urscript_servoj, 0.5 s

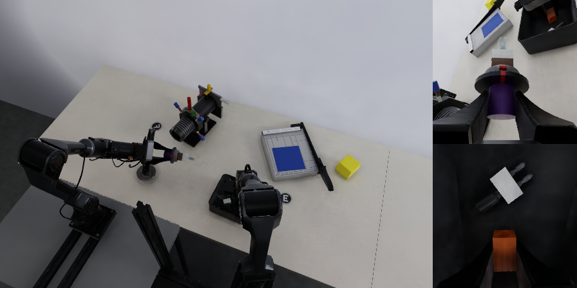R joints 28 99 -42 3 37 -66, 237 -189 30, -1 -1 -100, 100 -1 -1, 22. L joints -2 79 -21 77 -47 4, 269 120 165, 49 -74 -47, -78 -12 -62, 28. Camera -275 -278 1154, 54 21 -82, 36 -93 0
servoj([0.4873, 1.7321, -0.7290, 0.0489, 0.6401, -1.1588]) # right
rq_move(199) # right
servoj([-0.0329, 1.3838, -0.3715, 1.3427, -0.8188, 0.0767]) # left
rq_move(184) # left

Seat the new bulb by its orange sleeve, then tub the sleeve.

servoj([0.4870, 1.7247, -0.7328, 0.0485, 0.6517, -1.1584]) # right
rq_move(164) # right
rq_move(255) # left
